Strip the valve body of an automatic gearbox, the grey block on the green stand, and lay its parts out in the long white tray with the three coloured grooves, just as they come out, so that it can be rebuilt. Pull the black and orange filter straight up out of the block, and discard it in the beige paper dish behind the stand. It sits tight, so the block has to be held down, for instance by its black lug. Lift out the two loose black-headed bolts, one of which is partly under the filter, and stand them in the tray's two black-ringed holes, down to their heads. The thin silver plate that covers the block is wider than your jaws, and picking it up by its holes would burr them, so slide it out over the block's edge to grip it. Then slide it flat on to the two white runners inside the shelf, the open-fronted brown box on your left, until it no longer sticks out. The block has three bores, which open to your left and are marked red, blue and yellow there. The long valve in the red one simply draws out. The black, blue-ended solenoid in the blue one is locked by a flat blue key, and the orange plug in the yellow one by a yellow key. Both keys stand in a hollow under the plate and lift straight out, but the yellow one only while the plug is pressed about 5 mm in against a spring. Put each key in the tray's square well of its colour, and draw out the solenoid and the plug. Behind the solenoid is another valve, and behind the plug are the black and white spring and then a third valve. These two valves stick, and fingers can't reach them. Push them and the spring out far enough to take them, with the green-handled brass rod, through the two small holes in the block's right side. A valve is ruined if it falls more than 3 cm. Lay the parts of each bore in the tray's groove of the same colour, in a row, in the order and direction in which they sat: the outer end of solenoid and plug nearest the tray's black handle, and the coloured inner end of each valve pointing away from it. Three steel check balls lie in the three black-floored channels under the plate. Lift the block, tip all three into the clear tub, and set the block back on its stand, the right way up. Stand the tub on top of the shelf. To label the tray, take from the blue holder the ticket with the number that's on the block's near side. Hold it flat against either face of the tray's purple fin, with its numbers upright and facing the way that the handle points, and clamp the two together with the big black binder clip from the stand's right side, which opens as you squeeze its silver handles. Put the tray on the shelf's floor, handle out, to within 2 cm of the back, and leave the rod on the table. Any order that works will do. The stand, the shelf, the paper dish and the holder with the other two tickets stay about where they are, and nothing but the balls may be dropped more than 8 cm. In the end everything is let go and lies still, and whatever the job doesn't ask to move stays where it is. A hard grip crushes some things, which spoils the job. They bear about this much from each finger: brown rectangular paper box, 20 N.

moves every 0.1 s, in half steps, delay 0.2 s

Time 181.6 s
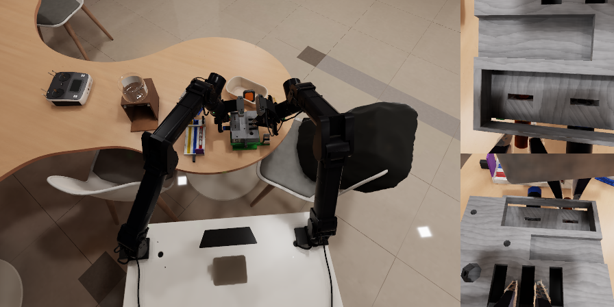C562 R517707395420560497497500600014 L493714404537591516502517401011

R504508500 L470500499
R504506500 L468500499
R504508500 L472498500
R504508500 L476496500
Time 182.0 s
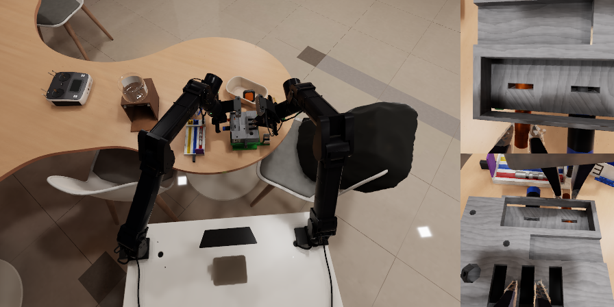C562 R517707395420560497497500600014 L489715404538591515502516401011

R504506500 L478498500
R506508501 L478498500
R504508500 L478496500
R504506500 L486496501
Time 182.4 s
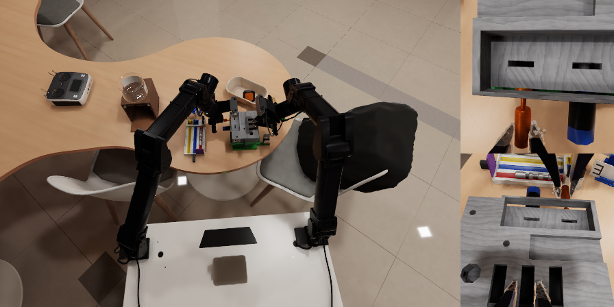C562 R517707395420560497497500600014 L486715404537591515503516401011

R506506501 L494490501
R506508501 L498490502
R504508500 L498490500
R504506500 L500490500
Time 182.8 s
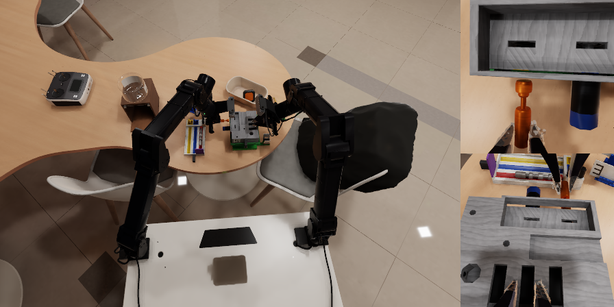C562 R517707395420560497497500600014 L484715404537592515503515401011

R504506500 L500490500
R506508501 L500494502
R504508500 L498496502
R504506500
R504506500
